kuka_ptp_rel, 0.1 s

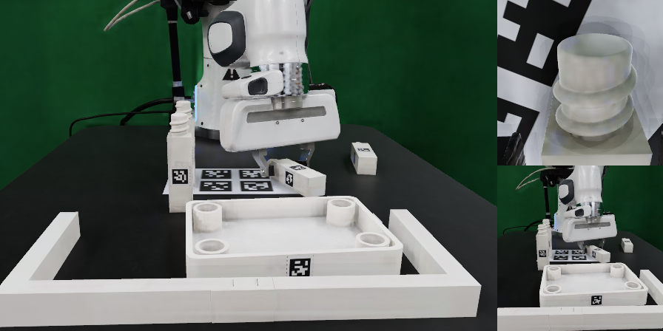R joints 24 29 -19 -167 -25 208 53, 308 60 23, 17 7 -98, -37 93 0, 51. Camera 1004 -89 232, -95 13 -28, 13 99 1

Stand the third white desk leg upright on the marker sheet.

PTP_REL {A1 0.04, A2 0.03, A3 -0.02, A4 -0.03, A5 0.01, A6 0.07, A7 0.01}
GRIP(52.2)
